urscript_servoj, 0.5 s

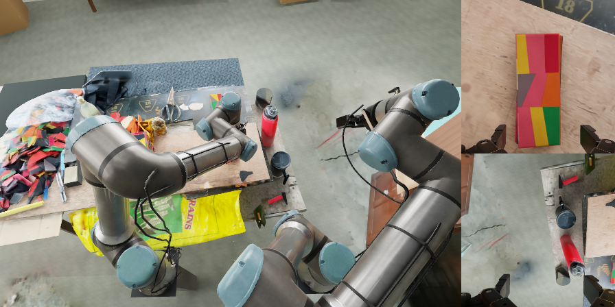R joints 44 -127 111 -94 -71 -41, 371 -366 424, 46 0 -89, 1 100 1, 87. L joints 48 -68 103 -125 -90 110, 518 16 74, 0 1 -100, 47 -88 -1, 87. Camera -83 24 1046, 50 -1 -86, -2 -100 0
servoj([0.7752, -2.2081, 1.9322, -1.6430, -1.2332, -0.7144]) # right
rq_move(0) # right
servoj([0.8324, -1.1820, 1.8063, -2.1884, -1.5679, 1.9174]) # left
rq_move(2) # left

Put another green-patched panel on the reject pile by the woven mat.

servoj([0.8046, -1.1874, 1.8694, -2.2454, -1.5720, 1.8808]) # left
rq_move(0) # left
